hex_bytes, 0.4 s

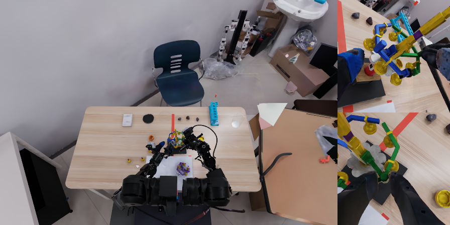R 76 1093 497, -42 67 61, 80 -5 60, 9. L -22 1089 468, 50 10 86, 64 -71 -29, 79. Camera 1249, -1 85 53, 100 2 0

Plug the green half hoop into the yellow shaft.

7F78118027EB7F57F9C1A8008008008008008001EC
